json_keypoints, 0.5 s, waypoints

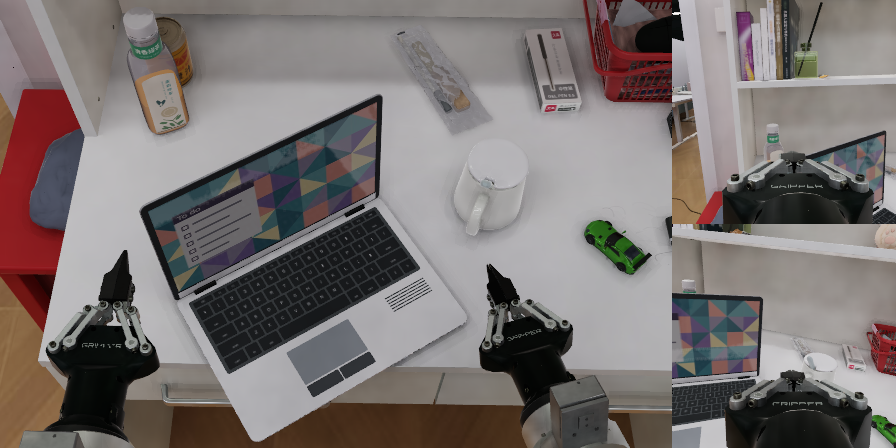R 447 -163 180, 95 14 -29, 17 -98 10, 0. L 434 199 277, 99 -8 -12, -8 -100 -3, 0. Camera 55 26 960, 51 -3 -86, -6 -100 0
{"right": {"points": [333.8, -179.5, 214.2, 445.8, -153.3, 178.6, 449.2, -172.8, 180.6]}, "left": {"points": [315.0, 208.5, 291.2, 432.9, 189.0, 276.4, 434.5, 209.0, 276.9]}}

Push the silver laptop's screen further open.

{"right": {"points": [369.1, -135.8, 135.3, 463.0, -94.4, 72.3, 469.9, -113.1, 73.4]}, "left": {"points": [340.5, 154.4, 259.2, 456.3, 131.9, 235.2, 458.5, 151.8, 235.4]}}
